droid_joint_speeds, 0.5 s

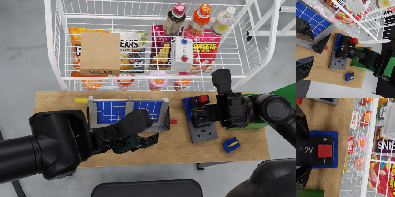R joints -19 -37 45 -103 -99 52 -65, 386 -140 -28, 30 5 -95, 16 -99 0, 60. L joints 108 109 61 -133 54 15 4, 295 68 78, 27 -70 -67, -93 -36 1, 32. Camera 133 204 854, 31 -15 -94, -5 -99 14

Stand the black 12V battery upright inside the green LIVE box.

[0.39, -0.25, -0.03, -0.47, 0.06, -0.21, -0.07, 0.56, 0.00, 0.00, 0.00, 0.00, 0.00, 0.00, 0.00, 0.64]
